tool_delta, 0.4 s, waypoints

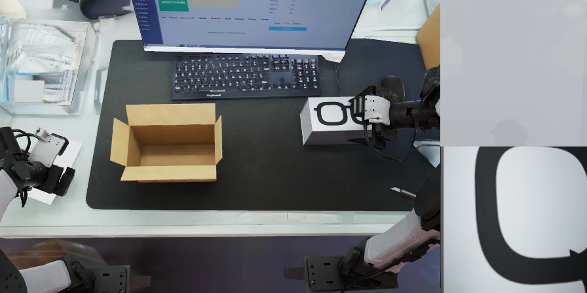R 326 766 350, -63 74 23, 6 -25 97, 94. L -414 843 247, -3 93 35, 93 16 -33, 94. Camera 865, 0 94 35, 100 -1 0

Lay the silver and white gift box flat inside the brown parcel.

R500521502511500503500 L500498510501500500500
